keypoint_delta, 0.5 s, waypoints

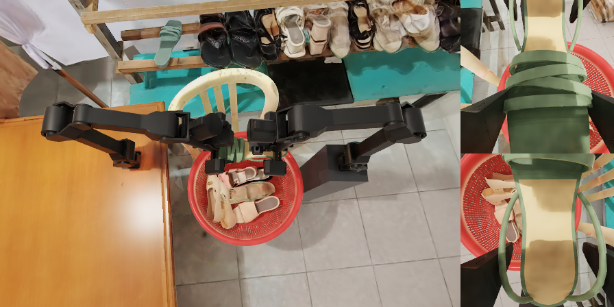R 107 771 229, -19 98 4, 4 -3 100, 77. L -8 780 235, 67 75 -2, -3 -1 -100, 73. Camera 921, -1 96 27, 100 1 0

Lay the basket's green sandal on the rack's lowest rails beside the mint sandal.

R507451499501500506500500494 L500500500501499539499499461
